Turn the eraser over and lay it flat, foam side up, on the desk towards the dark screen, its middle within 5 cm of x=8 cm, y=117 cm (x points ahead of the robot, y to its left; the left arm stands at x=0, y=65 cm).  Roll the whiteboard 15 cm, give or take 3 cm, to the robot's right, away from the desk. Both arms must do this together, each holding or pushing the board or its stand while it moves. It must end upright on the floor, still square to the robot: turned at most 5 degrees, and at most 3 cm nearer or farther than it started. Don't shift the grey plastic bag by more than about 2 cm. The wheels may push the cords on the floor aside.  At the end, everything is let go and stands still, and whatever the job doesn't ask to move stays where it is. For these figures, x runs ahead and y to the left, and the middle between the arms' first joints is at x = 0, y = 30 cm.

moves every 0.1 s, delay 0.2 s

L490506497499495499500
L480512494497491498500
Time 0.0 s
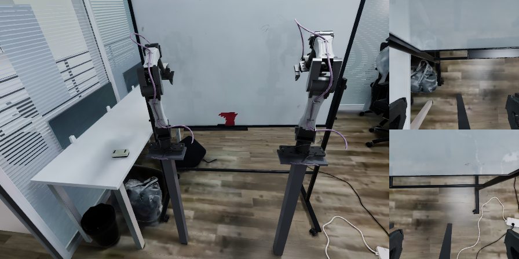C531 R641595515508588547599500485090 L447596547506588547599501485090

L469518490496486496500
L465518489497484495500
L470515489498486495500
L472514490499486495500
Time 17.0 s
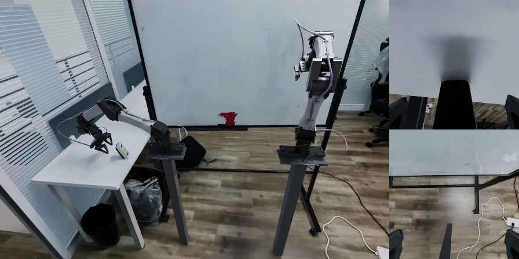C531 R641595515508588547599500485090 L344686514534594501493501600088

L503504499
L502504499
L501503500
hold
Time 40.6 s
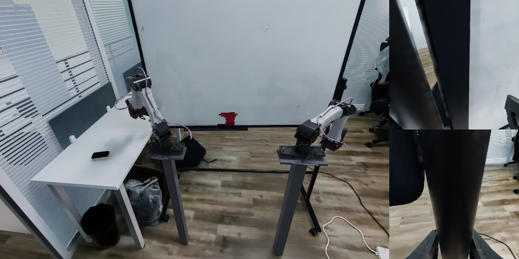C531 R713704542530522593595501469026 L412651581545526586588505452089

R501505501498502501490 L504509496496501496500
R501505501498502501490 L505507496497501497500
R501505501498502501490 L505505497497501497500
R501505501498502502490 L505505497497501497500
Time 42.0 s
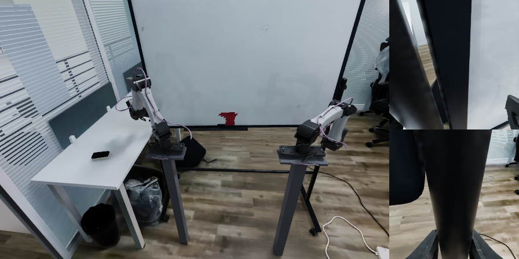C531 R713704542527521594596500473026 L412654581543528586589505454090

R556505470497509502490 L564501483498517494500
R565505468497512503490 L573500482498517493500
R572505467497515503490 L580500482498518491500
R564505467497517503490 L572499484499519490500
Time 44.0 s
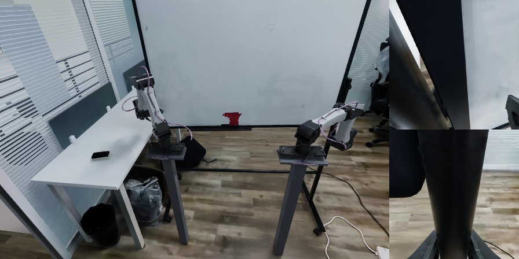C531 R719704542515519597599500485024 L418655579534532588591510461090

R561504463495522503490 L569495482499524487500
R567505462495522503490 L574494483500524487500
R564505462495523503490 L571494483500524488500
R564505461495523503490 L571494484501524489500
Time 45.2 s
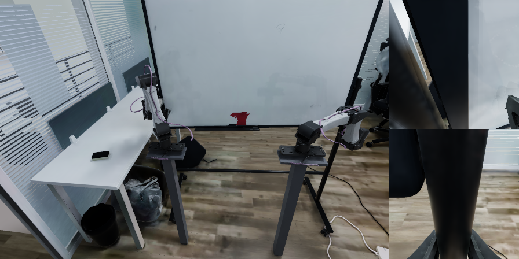C531 R734704539514519597599500485024 L433655578535531588592507461090

R561506461495523503490 L568492481501525491500
R561506460495523503490 L568492481501525491500
R562506460495523503490 L569492480501525492500
R564506460495523503490 L571492480501525492500
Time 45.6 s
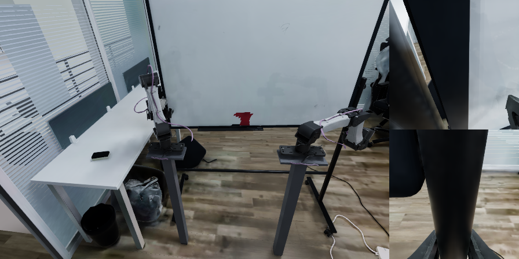C531 R739704539514519597599500486024 L438655577535531589592506462090

R563506459495524504490 L570492480501526492500
R561506459494524504490 L568492480501526492500
R556506459494524504490 L563492480501526492500
R555506459494525504490 L562492480501526493500
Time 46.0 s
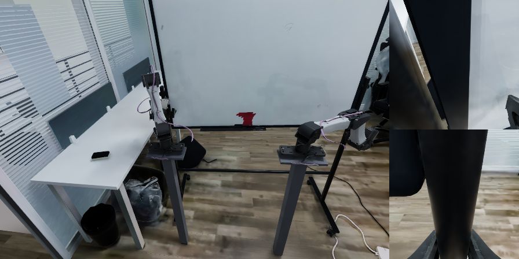C531 R744704538513519597599500487024 L443655577534530589593506463090

R555506459495525503490 L563492480501527493500
R557506458495525503490 L564492479501527493500
R556506458495525503490 L563492479501527493500
R555506458494525504490 L562492479501527493500
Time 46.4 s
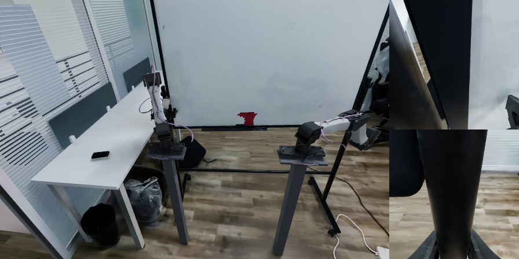C531 R746704538513519597599500487024 L445655576533530589593505464090

R554506458494525504490 L562492480501527493500
R553506458494525503490 L560492480501528493500
R552506459495525503490 L558492480501528493500
R550506459495525503490 L557492480501528493500
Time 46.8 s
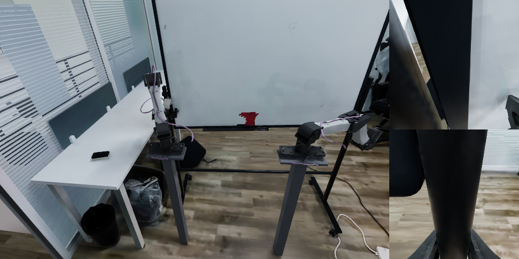C531 R748704538513519597599500487024 L447655576533530589593505464090

R549506459495525503490 L556492480501528493500
R548506459495525503490 L556492480501527493500
R548506459495525503490 L555492480501527493500
R548506459495525503490 L555492480501527493500
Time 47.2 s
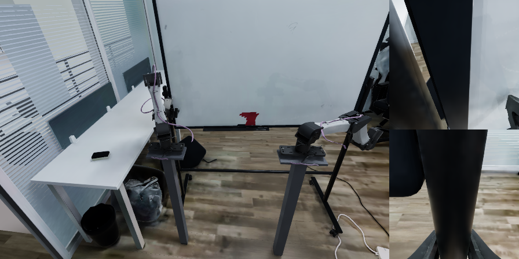C531 R748704538513519597599500487024 L448655576533530589593505464090

R548506459495525503490 L555492481501527493500
R536505467496520503514 L541494485501521495500
R524504475497515502509 L526495490500515496500
R523504475497514502507 L525495490500514496500
R508500485498506499538 L511497495500508498500
R497492495500499497540 L497500498500502499500
R494488499502496496521 L496500498
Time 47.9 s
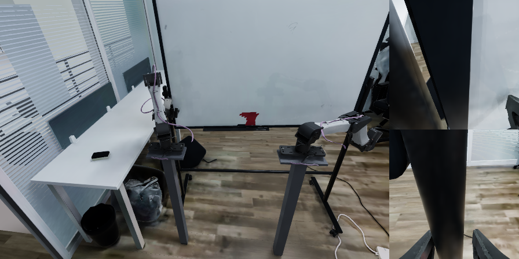C531 R750708535520522595598504479051 L448655576533530589593505464090

R496479499503496494500 L495499495498503500500
R501472494504496492500 L493496493499504501500
R498470481503496493510 L486492484497506502500
R500463474504496492510 L481485480498507504500
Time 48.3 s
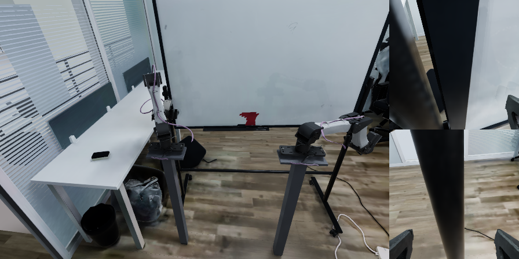C531 R747712533520525595597507478072 L447659573535536586593499462090

R504457470504496490506 L479480480500508505500
R510456478505496488500 L482479492504506506500
R508459483504496488508 L484482495505505507500
R503464487504495490508 L484482499505505508500
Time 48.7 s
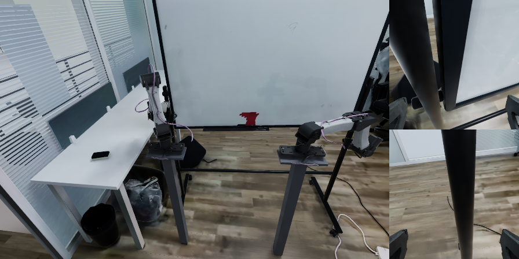C531 R744711524520525595597509477082 L443660564542545579590492457089

R500468487503495492505 L479476502508503509500
R501468489504495492500 L477473506510503510500
R504468488504496491500 L478473510511502510500
R506467488504496491500 L478474511511502510500
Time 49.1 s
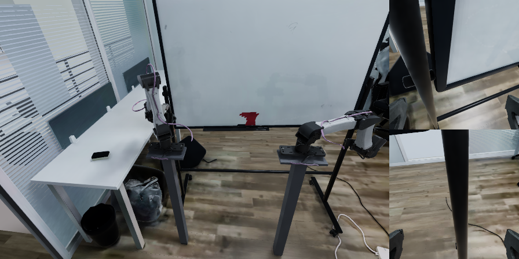C531 R743709521519525595597508479089 L443662558546550573588487453089

R506467489503496491500 L478473512511502510500
R505467490503496491500 L477473513512502510500
R505467491503496492500 L477472514512501510500
R505470494503496493500 L479473516512501510500
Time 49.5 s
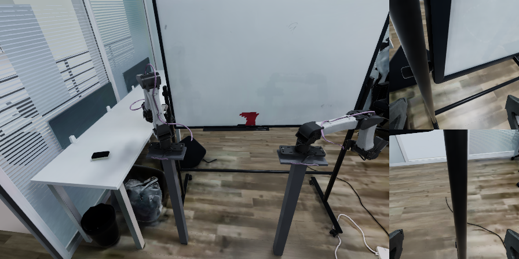C531 R742708517519524595597506479089 L442662555548552570586486451089

R505471496503496493500 L480473518513500510500
R505473497503496493500 L480473520514500510500
R505473498503496494500 L479473521515499510500
R505473498503497494500 L479473522515499510500
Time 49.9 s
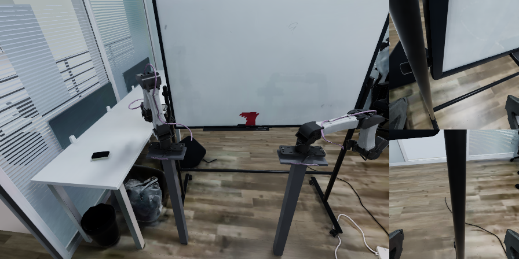C531 R742707516519524595598506479089 L442662554550554568585484450089

R505473498503497494500 L479473522515499511500
R506475498503497494500 L481475520514499510500
R505482499502498495500 L487482515511499507500
R502493500501499497500 L493491508506499504500
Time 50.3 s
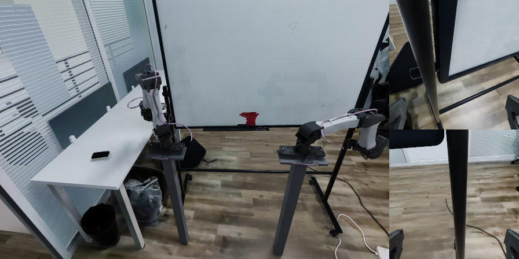C531 R743702516518522596598503481089 L438658557547551573586493450089

L497497504503500502500
R498504501 L499499501
R498505500
R498505500
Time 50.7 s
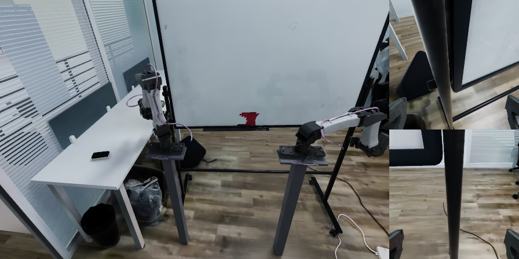C531 R744699516518520596598500482089 L436656559545548576586499450089

R498505501
R498505500
R498505500
R498505500
R498505500
R499504499
R499504499
R499504499
R499504500
R499504500
R499504500
R499504499
R499504499
R499503499
R499504500
R499503500
R499502500
hold
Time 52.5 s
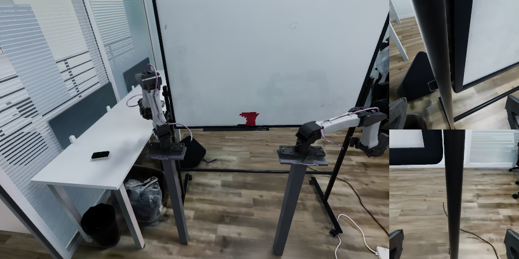C531 R744700516518520596598500482089 L436656559545548576586499450089

hold
hold
hold
hold
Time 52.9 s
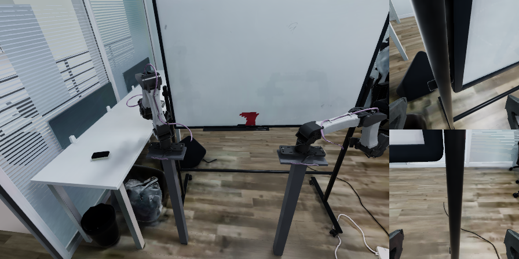C531 R744700516518520596598500482089 L436656559545548576586499450089

done
